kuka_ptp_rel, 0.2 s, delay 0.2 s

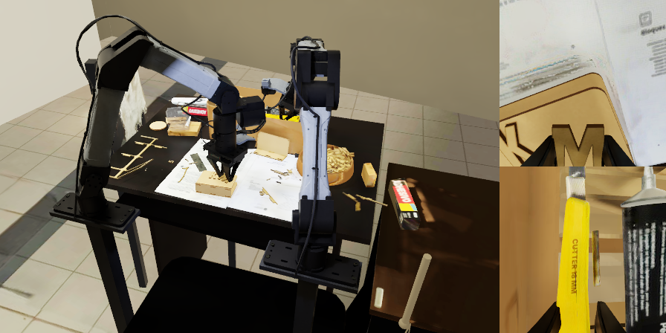R joints 16 135 124 -65 -18 -75, 481 -84 103, 14 36 -92, 99 3 16, 21. L joints -52 110 75 -56 0 -34, 214 5 45, -1 1 -100, -30 -95 -1, 29. Camera -636 -347 712, 78 26 -57, 32 -95 0

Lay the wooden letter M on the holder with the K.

R: PTP_REL {A1 0.00, A2 0.03, A3 -0.06, A4 0.10, A5 0.00, A6 0.00}
R: GRIP(17.0)
L: PTP_REL {A1 0.00, A2 0.00, A3 0.03, A4 -0.05, A5 0.00, A6 -0.01}
L: GRIP(23.9)
